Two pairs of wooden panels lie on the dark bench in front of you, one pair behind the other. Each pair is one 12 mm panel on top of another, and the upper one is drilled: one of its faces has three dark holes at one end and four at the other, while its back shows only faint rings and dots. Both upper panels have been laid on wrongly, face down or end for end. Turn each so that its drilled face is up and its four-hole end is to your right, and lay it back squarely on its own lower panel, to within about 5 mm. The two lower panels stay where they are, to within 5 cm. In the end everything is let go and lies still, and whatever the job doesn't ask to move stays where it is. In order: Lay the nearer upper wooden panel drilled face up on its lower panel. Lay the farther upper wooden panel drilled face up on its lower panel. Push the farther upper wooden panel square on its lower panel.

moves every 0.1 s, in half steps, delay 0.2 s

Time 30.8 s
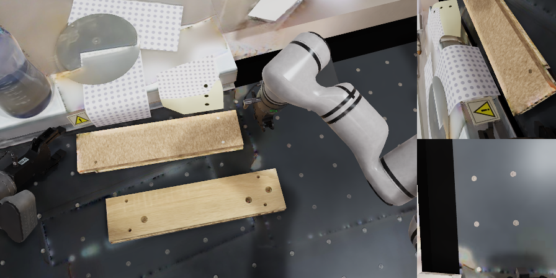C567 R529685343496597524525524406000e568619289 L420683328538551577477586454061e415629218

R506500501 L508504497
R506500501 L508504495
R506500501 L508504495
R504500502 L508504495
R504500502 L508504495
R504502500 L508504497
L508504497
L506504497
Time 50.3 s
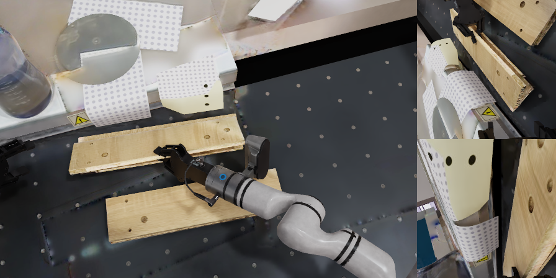C567 R472682321419532548508589455012e583651248 L414662311547564560459576450061e404610217

R500496504 L499510492
R502496504 L501508492
R502498504 L501508494
R502498504 L501508494
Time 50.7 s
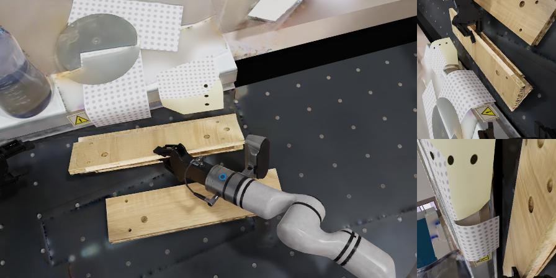C567 R472682321418532548508589455012e583651248 L414663311547564560459576450061e404610217

R502496504 L501508492
R502496504 L503508492
R502496504 L503508492
R502496504 L501508492
R502496504 L499508492
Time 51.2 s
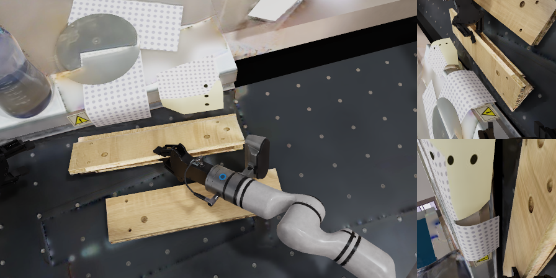C567 R472682321418532548508589455012e583651248 L414662311547564560459576450061e404610217

R502498504 L499508492
L501508492
L501508494
L501508494
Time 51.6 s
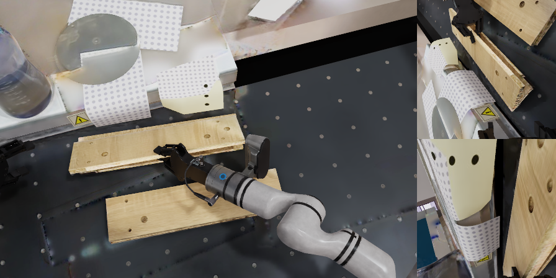C567 R472682321419532549508589456012e583651249 L414663311547565560459576450061e404610217

R504502518 L501508492
R506506534502502500490 L501508494
R505510528 L501508494
R500512514 L501508492
R498510500498500500514 L503508492
R501506492496502498510 L501508494
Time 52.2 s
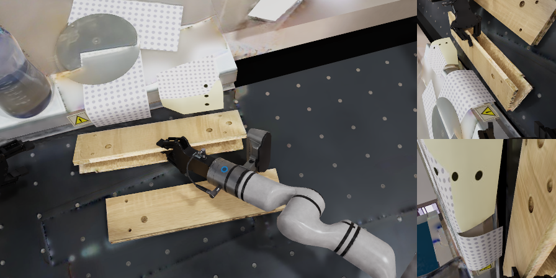C567 R473683326419531550508590456012e583650252 L414663311547565560459576450061e404610217

R503504488494500499517 L501508492
R502508484490500499509e504500496 L501508492
R505506487492500497515 L501508494
R505506489494498497510 L501508492
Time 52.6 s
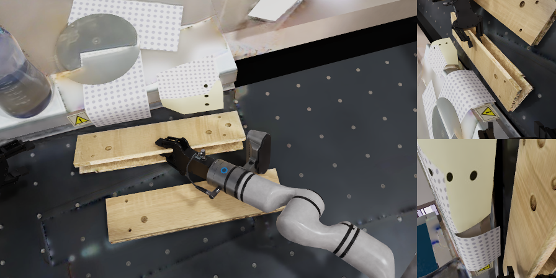C567 R474683325419532549507588453026e583650251 L414663311547564560459576450061e404610217

R503504492492500497515 L501508492
R503504492492500497510 L501508492
R501506490492500499508e505496508 L501508492
R501512488492498499500e509494511 L501508492
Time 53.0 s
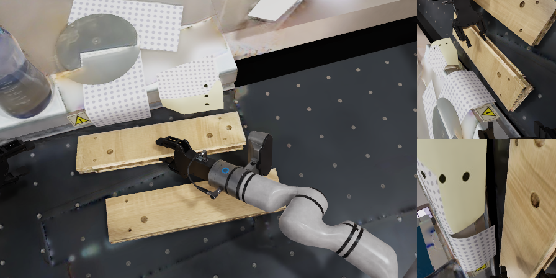C567 R474683323420536548508586449044e584650251 L414663311547564560459576450061e404610217

R503510492496498496500 L499508492
R503510492494500497500 L499510492
R501508492 L501508492
R501506492e507496509 L501508494
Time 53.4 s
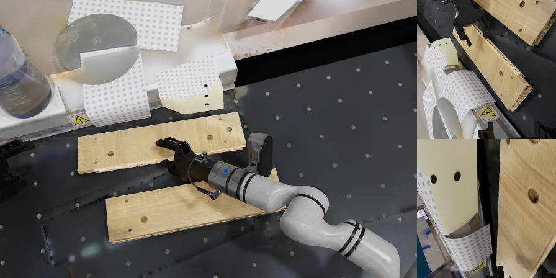C567 R475685322420539546509583445049e584649252 L414663311547565560459576450061e404610217

R496508498e504494516 L501508494
R491506509 L501508492
R493504511 L503508492
R495504511 L503508494
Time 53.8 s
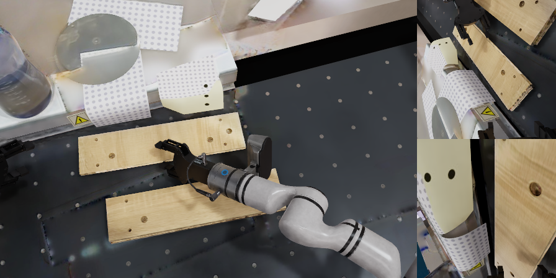C567 R474685321420540545509582444049e584649253 L414663311547565560459576450061e404610217

R499506506 L501508492
R502506504 L501508492
R505496493 L501508492
R504486485 L499508492
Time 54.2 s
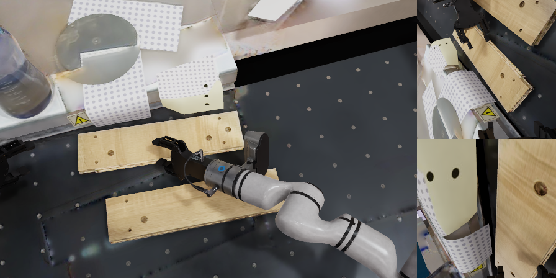C567 R473685323420539545509582444049e583648255 L414663311547564560459576450061e404610217

R513466489 L499508492
R522452496e525490511 L501508492
R541438492e541484510 L501508494
R555432484 L501508494
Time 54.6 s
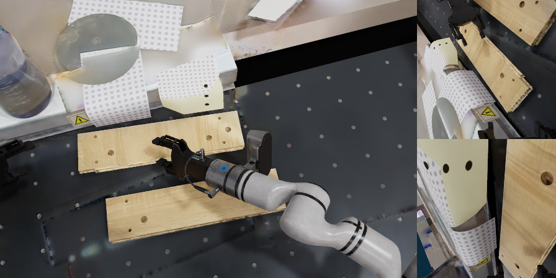C567 R474678321420539545508582443049e585649253 L414663311547565560459576450061e404610217

R539462488 L501508492
R518498496 L501508492
R506514497 L501508492
R504510498 L499508492
